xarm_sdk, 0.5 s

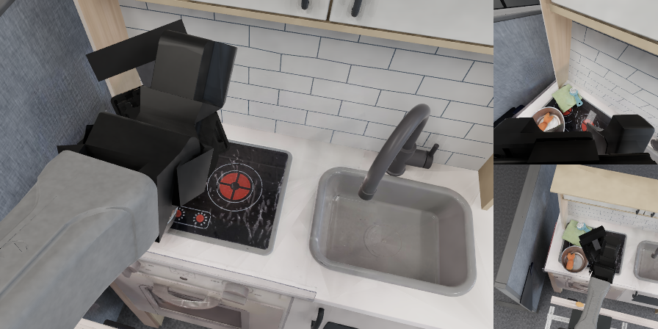R 360 23 226, 68 41 -61, 59 -80 12, 48. Camera 77 -130 648, 54 13 -83, 23 -97 0
arm.set_servo_cartesian([360.3, 22.7, 225.6, 168.5, -51.7, 45.4])
arm.set_gripper_position(551)

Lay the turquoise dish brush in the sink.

arm.set_servo_cartesian([439.2, 52.2, 128.6, 165.0, -49.6, 75.1])
arm.set_gripper_position(477)
